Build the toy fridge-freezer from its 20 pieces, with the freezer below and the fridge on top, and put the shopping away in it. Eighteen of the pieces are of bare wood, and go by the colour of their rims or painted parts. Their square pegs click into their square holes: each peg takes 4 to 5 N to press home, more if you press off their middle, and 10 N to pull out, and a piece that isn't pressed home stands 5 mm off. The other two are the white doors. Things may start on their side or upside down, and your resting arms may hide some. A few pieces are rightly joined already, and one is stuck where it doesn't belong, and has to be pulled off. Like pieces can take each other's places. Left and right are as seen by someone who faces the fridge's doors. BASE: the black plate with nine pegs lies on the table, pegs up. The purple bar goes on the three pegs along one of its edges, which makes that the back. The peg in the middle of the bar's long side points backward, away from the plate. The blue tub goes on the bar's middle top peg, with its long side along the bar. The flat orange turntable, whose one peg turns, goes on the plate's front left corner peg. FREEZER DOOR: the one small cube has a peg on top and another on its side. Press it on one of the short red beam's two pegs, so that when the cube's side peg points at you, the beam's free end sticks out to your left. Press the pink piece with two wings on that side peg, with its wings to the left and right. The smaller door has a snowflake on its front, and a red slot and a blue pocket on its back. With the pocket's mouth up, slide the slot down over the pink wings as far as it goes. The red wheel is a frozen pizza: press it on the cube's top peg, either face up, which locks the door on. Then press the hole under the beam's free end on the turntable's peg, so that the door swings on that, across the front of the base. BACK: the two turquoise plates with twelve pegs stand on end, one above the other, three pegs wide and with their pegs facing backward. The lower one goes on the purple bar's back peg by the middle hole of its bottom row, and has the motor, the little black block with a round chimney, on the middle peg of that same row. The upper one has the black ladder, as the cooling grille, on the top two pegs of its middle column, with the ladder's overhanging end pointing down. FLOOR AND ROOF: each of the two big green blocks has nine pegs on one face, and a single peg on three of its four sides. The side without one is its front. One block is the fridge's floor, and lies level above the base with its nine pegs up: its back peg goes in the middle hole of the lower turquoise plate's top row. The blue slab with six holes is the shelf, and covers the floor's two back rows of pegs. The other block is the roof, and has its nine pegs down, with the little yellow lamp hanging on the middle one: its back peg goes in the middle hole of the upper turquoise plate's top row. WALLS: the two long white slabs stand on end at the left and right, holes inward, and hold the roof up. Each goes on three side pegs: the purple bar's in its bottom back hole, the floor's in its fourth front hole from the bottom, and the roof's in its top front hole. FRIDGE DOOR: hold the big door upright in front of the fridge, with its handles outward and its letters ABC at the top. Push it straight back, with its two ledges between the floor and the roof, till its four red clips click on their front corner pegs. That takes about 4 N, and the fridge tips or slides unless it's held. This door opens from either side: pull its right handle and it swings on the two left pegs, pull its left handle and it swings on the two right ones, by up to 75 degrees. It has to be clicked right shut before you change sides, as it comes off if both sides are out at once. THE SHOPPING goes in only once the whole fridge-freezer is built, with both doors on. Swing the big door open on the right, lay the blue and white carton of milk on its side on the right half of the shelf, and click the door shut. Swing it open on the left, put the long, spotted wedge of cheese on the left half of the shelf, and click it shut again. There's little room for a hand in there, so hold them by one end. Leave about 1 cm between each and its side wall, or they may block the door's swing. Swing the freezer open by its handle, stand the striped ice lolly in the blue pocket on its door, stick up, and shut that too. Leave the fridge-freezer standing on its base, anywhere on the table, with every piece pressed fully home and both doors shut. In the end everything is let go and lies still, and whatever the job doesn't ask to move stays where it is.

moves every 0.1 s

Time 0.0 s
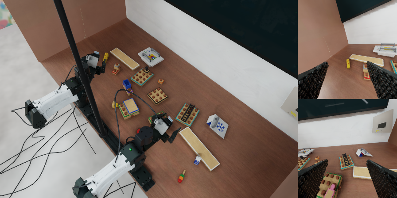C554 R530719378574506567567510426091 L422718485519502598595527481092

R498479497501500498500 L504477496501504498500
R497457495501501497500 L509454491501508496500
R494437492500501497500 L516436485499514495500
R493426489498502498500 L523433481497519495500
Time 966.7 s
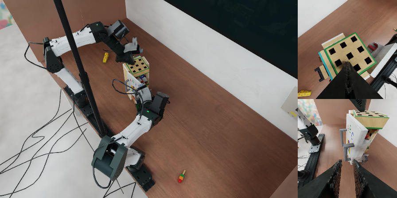C554 R488716411458540582588496548025 L479698452557582496493500400000

R498507499498501503500 L490530502499498512500
R499507499498501503500 L491529503499498512500
R498506499 L491529503499498512500
R498506499 L491529503499498512500
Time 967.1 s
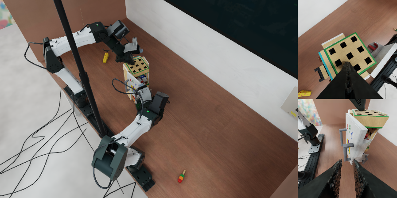C554 R488716412458540582588496547025 L479698452557582496493500400000

R498506499 L490529502499498512500
R498506499 L490529502499498512500
R498506499 L491529503499498512500
R498506499 L491529503499498512500
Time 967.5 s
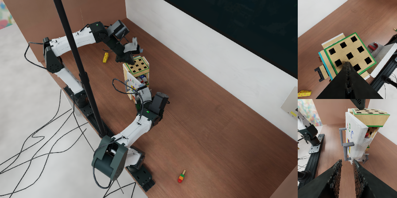C554 R488717411458540582588498547025 L479698452557582496493500400000

R499504499 L491529503499498512500
R499502499 L490529503499498512500
L490529502499498512500
L490529502499498512500
R498504502 L491529503499498512500
R496507504500499501500 L491529503499498512500
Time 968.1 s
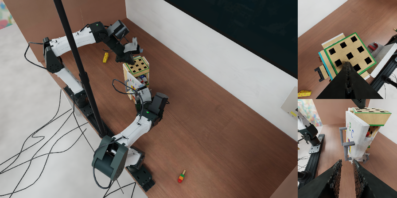C554 R487717412458539582588498547025 L479698452557582496493500400000

R495509505 L491529503499498512500
R495511505499500503500 L490529503499498512500
R496509506 L490529502499498512500
R497508506498501502500 L490530502499498512500
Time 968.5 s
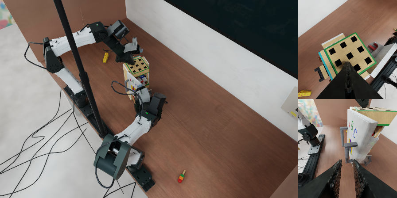C554 R485719413456538582588498548025 L479698452557582496493500400000

R496509509497501502500 L491530503499498512500
R496509510 L491529503499498512500
R496510509497501501500 L491529503499498512500
R497509508498502501500 L491529503499498512500
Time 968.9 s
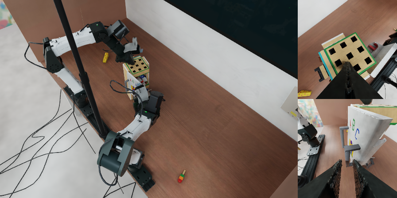C554 R483721417456538581587498549025 L479698452557582496493500400000

R498508508 L491529503499498512500
R499508506498502501500 L490529502499498512500
R499508506497502501500 L490529502499498512500
R499507506 L490529503499498512500
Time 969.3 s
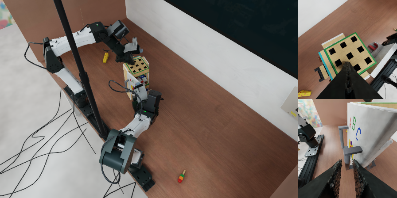C554 R482722419456538581588499548025 L479698452557582496493500400000

R499504505499501500500 L491529503499498512500
R500501503 L491529503499498512500
L491529502499498512500
L490529502499498512500
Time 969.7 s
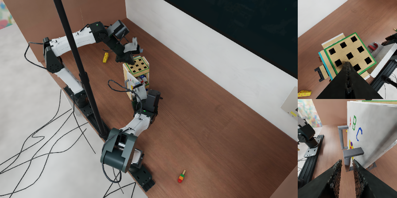C554 R482723420456538581588499548025 L479698452557582496493500400000

L490529502499498512500
L491529503499498512500
L491529503499498512500
L491529503499498512500
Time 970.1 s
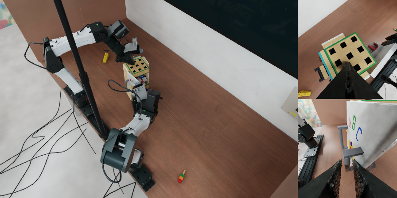C554 R482723420457539581588499547025 L479698452557582496493500400000

L490529502499498512500
L490529502499498512500
L490529502499498512500
R500499501501500500475 L491529503499498512500
R500499501501500500475 L491530503499498512500
R500499501501500500490 L491530503499498512500
